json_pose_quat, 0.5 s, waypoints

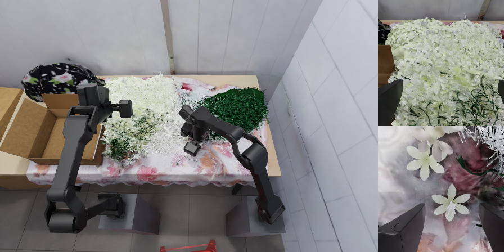R 305 -36 35, -1 -1 -100, 87 -49 0, 48. L 354 304 290, 76 -2 -65, -1 -100 1, 86. Camera -111 -16 955, 49 3 -87, 2 -100 -2
{"right": {"position": [0.305, -0.036, 0.035], "rotation": [0.003, 0.864, 0.504, -0.007], "gripper": 0.048}, "left": {"position": [0.354, 0.304, 0.290], "rotation": [0.008, 0.908, -0.001, 0.420], "gripper": 0.086}}

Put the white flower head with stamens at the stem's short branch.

{"right": {"position": [0.304, -0.036, 0.020], "rotation": [0.001, 0.862, 0.506, -0.009]}, "left": {"rotation": [0.008, 0.907, -0.001, 0.421]}}
